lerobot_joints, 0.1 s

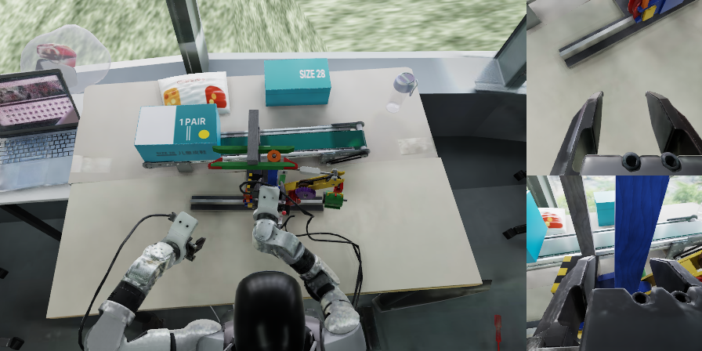R joints -55 -2 26 -6 46 41 -74, 391 -8 163, 95 -14 -27, -15 -99 -3, 49. L joints -36 118 -29 -29 -101 34 -10, 264 184 139, 54 -34 -77, -54 -84 -1, 38. Camera -30 8 1063, 45 0 -90, -3 -100 -2
{"right_j1.pos": -55.5, "right_j2.pos": -1.6, "right_j3.pos": 26.2, "right_j4.pos": -5.5, "right_j5.pos": 46.0, "right_j6.pos": 40.7, "right_j7.pos": -73.6, "right_grip.pos": 60, "left_j1.pos": -35.6, "left_j2.pos": 118.1, "left_j3.pos": -28.9, "left_j4.pos": -28.6, "left_j5.pos": -101.3, "left_j6.pos": 33.7, "left_j7.pos": -9.6, "left_grip.pos": 46}

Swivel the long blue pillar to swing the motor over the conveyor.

{"right_j1.pos": -56.5, "right_j2.pos": -2.1, "right_j3.pos": 25.7, "right_j4.pos": -2.2, "right_j5.pos": 45.1, "right_j6.pos": 38.7, "right_j7.pos": -71.3, "right_grip.pos": 61, "left_j1.pos": -35.6, "left_j2.pos": 118.1, "left_j3.pos": -28.9, "left_j4.pos": -28.6, "left_j5.pos": -101.3, "left_j6.pos": 33.7, "left_j7.pos": -9.6, "left_grip.pos": 46}
